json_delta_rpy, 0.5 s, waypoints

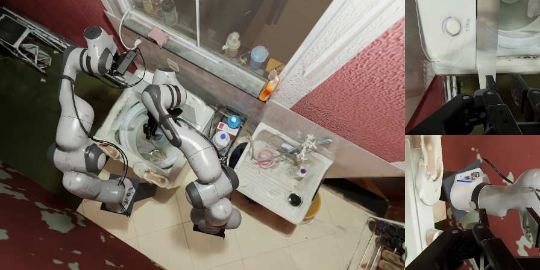R 317 90 788, -71 15 -68, -64 24 73, 40. L 627 329 750, 2 -1 -100, -95 31 -2, 22. Camera 162 -201 1899, 19 4 -98, 21 -98 0

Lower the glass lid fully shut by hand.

{"right": {"position": {"x": -0.2, "y": 0.2, "z": 0.1}}, "left": {"position": {"x": -71.0, "y": 23.7, "z": -12.3}, "rotation": {"roll": -3.8, "pitch": -10.4, "yaw": 0.3}, "grip": 0.00}}
